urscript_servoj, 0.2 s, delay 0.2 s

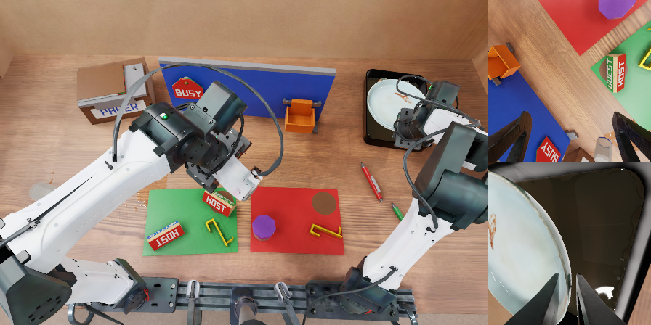R joints -25 117 77 -22 -7 76, 442 -443 48, 48 -10 -87, -86 16 -49, 17. L joints -42 83 79 -63 0 91, 244 33 217, 28 -27 -92, -68 62 -39, 78. Camera -47 1 799, 45 0 -89, 1 -100 1
servoj([-0.4288, 2.0440, 1.3449, -0.3765, -0.1177, 1.3279]) # right
rq_move(209) # right
servoj([-0.7269, 1.4455, 1.3761, -1.1032, 0.0033, 1.5798]) # left
rq_move(46) # left

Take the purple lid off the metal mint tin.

servoj([-0.4380, 1.9806, 1.3379, -0.4274, -0.1235, 1.3109]) # right
rq_move(208) # right
servoj([-1.0279, 1.7124, 1.4186, -1.1810, -0.0581, 1.2021]) # left
rq_move(0) # left
